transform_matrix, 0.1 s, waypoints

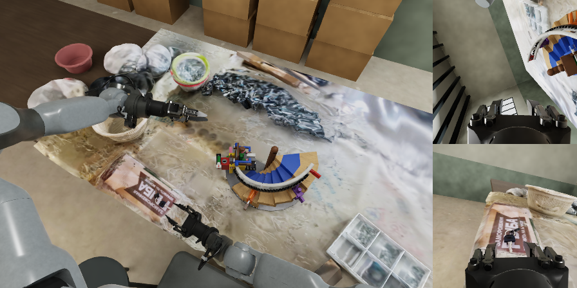R 322 233 35, 17 95 -26, 96 -11 24, 49. L 560 211 316, 26 -97 -5, 33 14 -93, 44. Camera 135 -39 949, 47 23 -85, 44 -90 0
right matrix: -0.199 0.965 0.172 0.322 0.295 -0.108 0.949 0.233 0.935 0.239 -0.263 0.035; gripper: 0.049
left matrix: -0.908 0.331 0.256 0.560 -0.222 0.139 -0.965 0.211 -0.355 -0.933 -0.053 0.316; gripper: 0.044

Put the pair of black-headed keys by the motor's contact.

right matrix: -0.211 0.963 0.170 0.328 0.297 -0.103 0.949 0.268 0.931 0.251 -0.264 0.024
left matrix: -0.908 0.330 0.257 0.560 -0.223 0.138 -0.965 0.211 -0.354 -0.934 -0.052 0.316; gripper: 0.046
